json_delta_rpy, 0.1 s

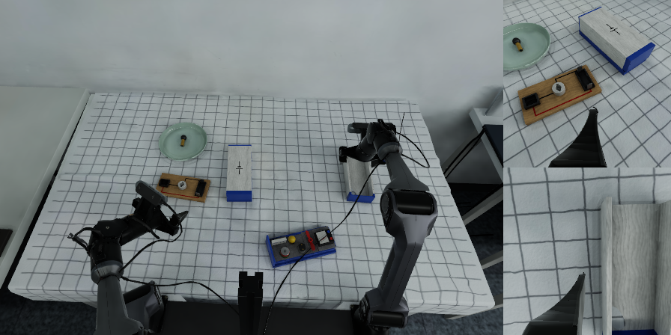R 476 -318 78, 23 -3 -97, -4 -100 2, 96. L 232 245 167, 66 -42 -63, -54 -84 -1, 69. Camera -133 21 928, 55 2 -83, 5 -100 1

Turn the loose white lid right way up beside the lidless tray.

{"right": {"position": {"x": -0.3, "y": -2.6, "z": -1.9}, "rotation": {"roll": 0.1, "pitch": 0.0, "yaw": -0.2}, "grip": 0.97}, "left": {"position": {"x": 0.3, "y": 0.6, "z": 0.0}, "grip": 0.70}}
